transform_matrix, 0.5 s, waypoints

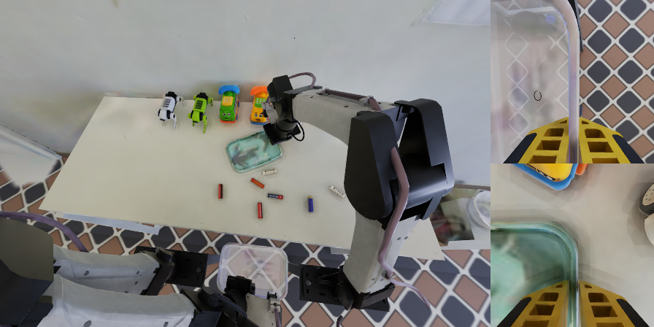R 425 -52 22, 24 8 -97, 45 -89 3, 7. L -41 1 -16, 11 -36 -93, -99 0 -12, 2. Camera 56 4 563, 43 7 -90, 10 -99 -3
right matrix: 0.861 0.451 0.236 0.425 0.444 -0.892 0.085 -0.052 0.249 0.031 -0.968 0.022; gripper: 0.007
left matrix: -0.043 -0.993 0.113 -0.041 -0.933 -0.001 -0.359 0.001 0.356 -0.121 -0.926 -0.016; gripper: 0.002

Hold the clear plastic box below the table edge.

right matrix: 0.848 0.477 0.229 0.423 0.462 -0.879 0.121 -0.043 0.259 0.003 -0.966 0.016; gripper: 0.000
left matrix: -0.067 -0.990 0.123 -0.035 -0.947 0.025 -0.319 0.010 0.313 -0.138 -0.940 -0.035; gripper: 0.000
